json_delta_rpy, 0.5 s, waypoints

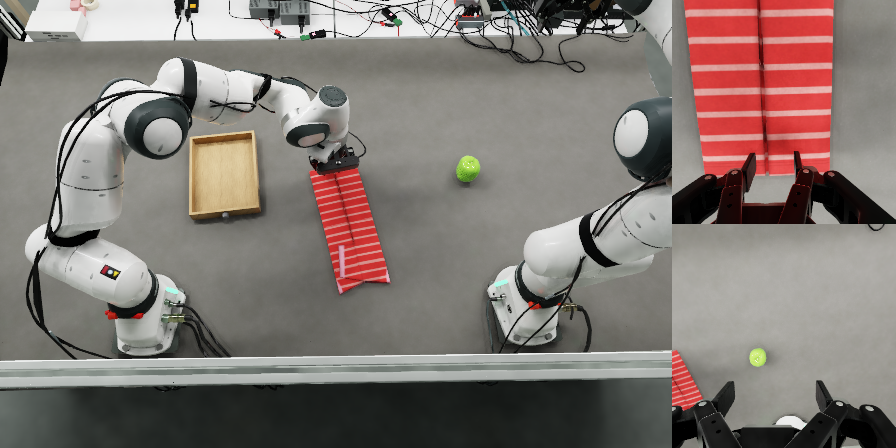R 520 -536 459, -10 0 -99, -10 -100 1, 88. L 404 12 33, 0 2 -100, -22 98 3, 45. Camera -275 21 1187, 39 -2 -92, -2 -100 1

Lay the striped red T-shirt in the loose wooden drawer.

{"left": {"position": {"x": 3.5, "y": -8.1, "z": -11.1}, "rotation": {"roll": -1.0, "pitch": 0.1, "yaw": 0.1}}}
